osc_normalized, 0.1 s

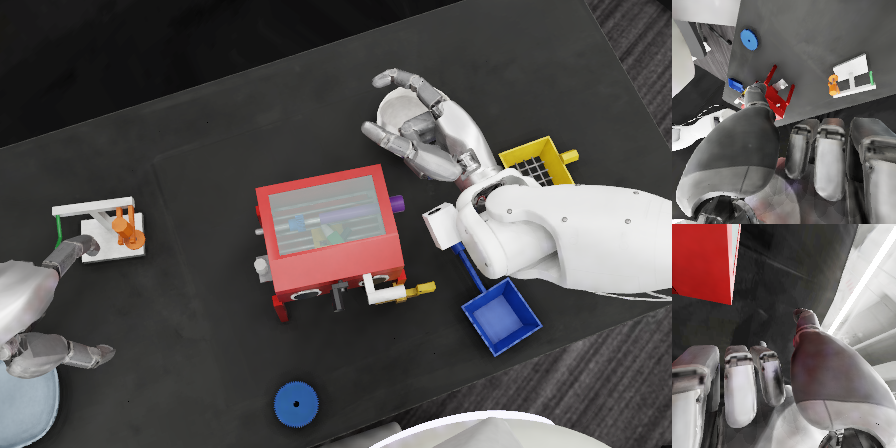R 555 -127 250, 55 83 8, -79 48 39, 69, tips -59 -55 201, -57 -135 201, -24 -75 100, -4 -78 94, 14 -85 84. L 440 250 280, -2 -21 -98, 99 -11 0, 96, tips -63 45 199, -65 159 197, -22 76 100, -2 78 94, 15 87 84. Camera 225 53 964, 29 -11 -95, -37 -93 0

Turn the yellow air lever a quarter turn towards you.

[-0.128, -0.003, 0.085, -0.102, -0.010, 0.054, 0.15, 0.010, -0.024, -0.004, 0.011, 0.027, -0.003, 0.000, 0.000, 0.000, 0.000, 0.000, 0.000, 0.000, 0.000, 0.000, 0.000, 0.000, 0.000, 0.000, 0.000, 0.000, -1.00, 0.000, 0.000, 0.000, 0.000, 0.000, 0.000, 0.000, 0.000, 0.000, 0.000, 0.000, 0.000, 0.000, 0.000, 0.000]
